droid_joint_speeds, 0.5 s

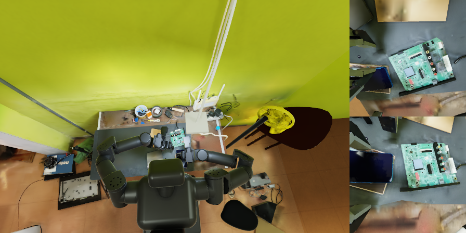R joints -32 -58 75 -132 -116 16 -74, 250 -131 60, 21 7 -98, 4 -100 -6, 100. L joints -57 37 -87 -106 140 29 58, 296 -14 75, -7 -36 -93, -18 -91 37, 43. Camera 13 -34 1352, 40 -2 -92, -5 -100 1

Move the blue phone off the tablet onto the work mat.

[0.05, 0.07, 0.04, -0.04, 0.10, -0.09, -0.14, 0.06, -0.02, 0.02, -0.01, -0.02, 0.02, 0.05, 0.00, 0.61]
